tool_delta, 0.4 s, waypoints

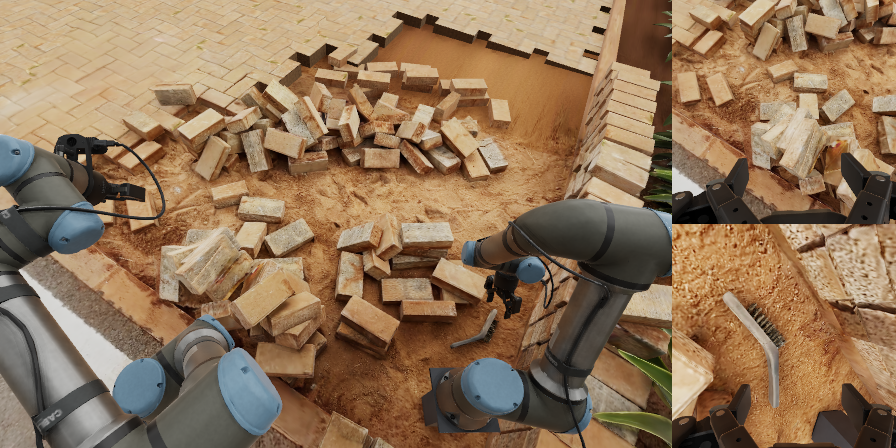R 591 1178 445, 2 89 -46, 29 -45 -85, 85. L -488 644 510, 1 87 49, 100 -2 2, 88. Camera 1360, 1 82 57, 100 -1 0

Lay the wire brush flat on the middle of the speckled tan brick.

R464497595540499497499 L500500500500500500501
